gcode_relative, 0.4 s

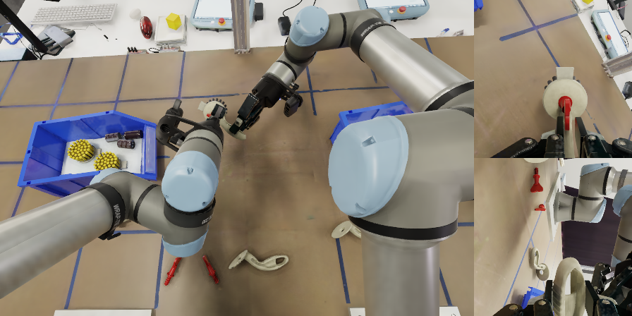R 547 18 151, -73 66 -20, -20 7 98, 32. L 562 74 182, 76 0 -64, 55 -52 65, 14. Camera 227 -10 687, 41 4 -91, -2 -100 -6

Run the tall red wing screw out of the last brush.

T1 G91 G1 X0.0 Y0.0 Z0.0 A0.0 B0.0 C0.0 S0.5
T2 G91 G1 X11.4 Y0.4 Z-9.4 A0.0 B0.0 C0.0 S14.0
